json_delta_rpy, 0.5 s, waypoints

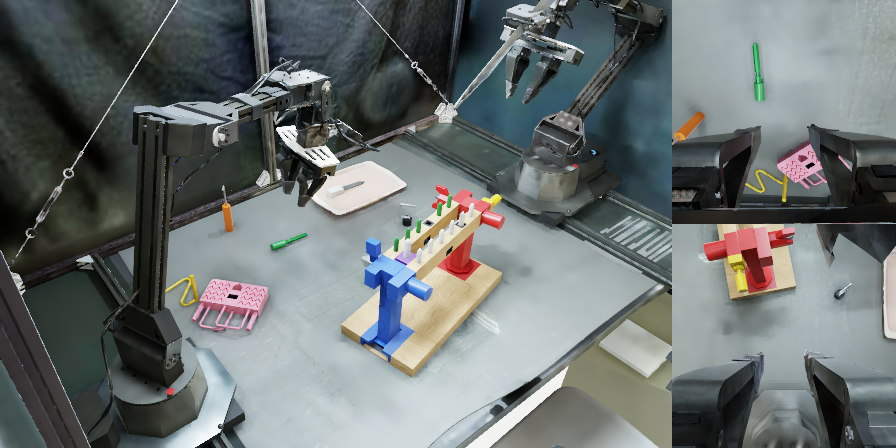R -2 -292 309, -1 46 -89, 100 1 -1, 28. L 178 98 151, 5 16 -99, -100 4 -5, 39. Camera -573 586 755, 63 -49 -60, -62 -79 0

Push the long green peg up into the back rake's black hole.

{"right": {"position": {"x": 0.8, "y": 5.2, "z": -5.9}, "rotation": {"roll": -1.7, "pitch": -0.1, "yaw": -0.2}}, "left": {"position": {"x": 36.6, "y": 4.0, "z": -62.7}, "rotation": {"roll": 4.0, "pitch": 1.2, "yaw": 0.3}}}
